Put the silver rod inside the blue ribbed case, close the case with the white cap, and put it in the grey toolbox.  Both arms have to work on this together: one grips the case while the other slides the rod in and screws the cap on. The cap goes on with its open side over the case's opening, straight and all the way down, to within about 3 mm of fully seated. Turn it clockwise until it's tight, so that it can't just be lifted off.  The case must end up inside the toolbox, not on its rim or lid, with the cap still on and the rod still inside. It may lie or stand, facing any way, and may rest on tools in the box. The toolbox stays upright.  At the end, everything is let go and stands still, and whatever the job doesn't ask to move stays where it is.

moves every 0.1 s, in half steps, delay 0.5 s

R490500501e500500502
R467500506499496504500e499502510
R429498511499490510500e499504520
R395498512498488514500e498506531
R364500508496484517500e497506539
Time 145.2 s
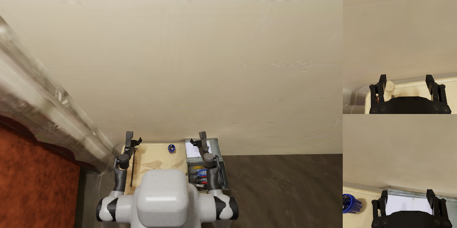C560 R547806375484558580598500520072e565766243 L432803374506557582599504490073e422765240

R343500500494480517500e496506549
R327502486490476515500e495504555
R319506469487472512500e494502561
R318512453487470506500e494500565
R326524434484468500500e495496569
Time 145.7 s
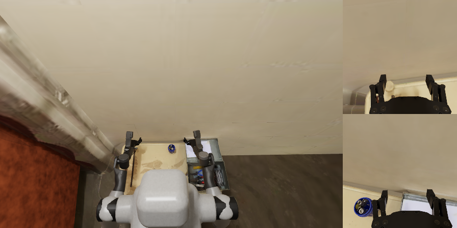C560 R527806377472558577596510527072e565767249 L432803374506557582599504490073e422765240

R344536415483466494500e495492569
R369548404482466488500e495490567
R400560396484468482500e495486567
R432570398485470476500e496484565
R465578402486472470500e496480563
